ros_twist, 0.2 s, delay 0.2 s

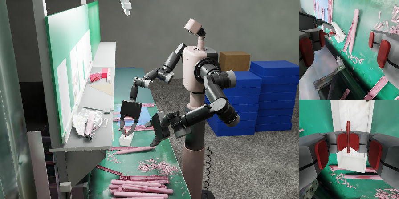R 498 -99 39, 20 12 -97, -95 26 -16, 9. L 356 239 201, 20 -75 -64, -16 62 -77, 106. Camera 533 1834 1027, -10 -93 -34, -99 11 0

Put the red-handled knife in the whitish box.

right_twist: {linear: {x: 0.003, y: 0.001, z: 0.004}, angular: {x: 0.00, y: 0.00, z: 0.00}}
right_gripper: {position: 0.021}
left_twist: {linear: {x: 0.000, y: 0.000, z: 0.000}, angular: {x: 0.00, y: 0.00, z: 0.00}}
left_gripper: {position: 0.106}
